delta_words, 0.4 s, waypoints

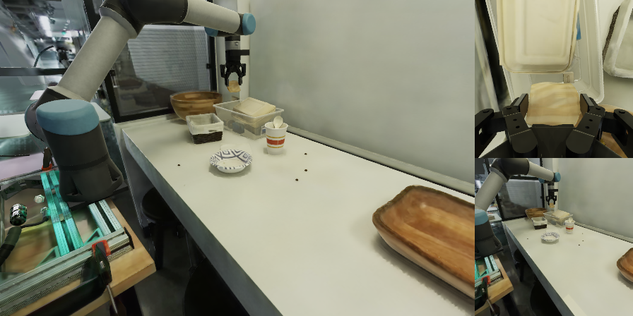R -23 173 1230, -1 100 -2, -86 -1 -51, 64. Camera 395, -1 44 90, 100 2 0

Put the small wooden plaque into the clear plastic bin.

R left 11 down 30 away 32 tipaway 1 ccw 2 tipright 1 close 40
